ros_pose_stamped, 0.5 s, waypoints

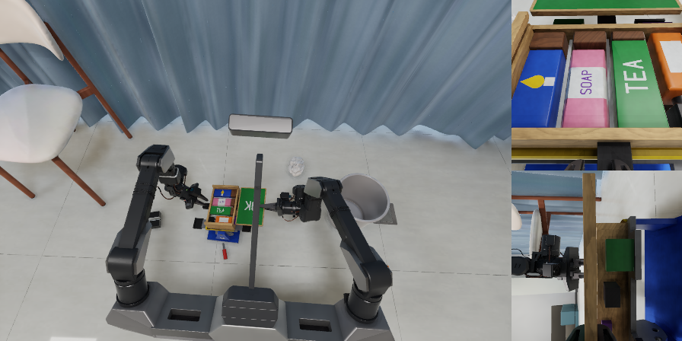R 313 -37 187, 5 99 -16, 0 -16 -99, 6. L 337 226 141, -4 -66 -75, -100 6 1, 19. Camera -122 -13 1284, 49 1 -87, 6 -100 2
right_pose: {position: {x: 0.3133, y: -0.0374, z: 0.1870}, orientation: {x: -0.760, y: 0.017, z: -0.018, w: 0.649}}
right_gripper: {position: 0.0062}
left_pose: {position: {x: 0.3373, y: 0.2264, z: 0.1406}, orientation: {x: 0.643, y: -0.679, z: 0.242, w: 0.260}}
left_gripper: {position: 0.0193}

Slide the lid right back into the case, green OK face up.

right_pose: {position: {x: 0.3129, y: -0.0225, z: 0.1848}, orientation: {x: -0.760, y: 0.019, z: -0.015, w: 0.649}}
right_gripper: {position: 0.0003}
left_pose: {position: {x: 0.3370, y: 0.2263, z: 0.1405}, orientation: {x: 0.643, y: -0.679, z: 0.242, w: 0.260}}
left_gripper: {position: 0.0203}
